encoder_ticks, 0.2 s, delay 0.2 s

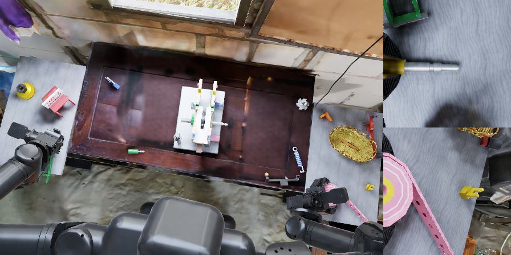R joints -49 -73 122 -118 -115 -69 -65, 243 -522 25, 25 -65 -71, -94 -35 0, 81. L joints 83 82 43 -112 157 -13 47, 264 533 28, 11 15 -98, 97 -24 7, 19. Camera 148 -8 1376, 19 3 -98, 16 -99 0
1486,1214,3433,710,745,1258,1307,81,2996,2980,2540,778,3831,1901,2580,19

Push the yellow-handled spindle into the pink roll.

1445,1143,3452,628,887,1291,1204,39,2979,2887,2625,704,3795,1957,2685,0
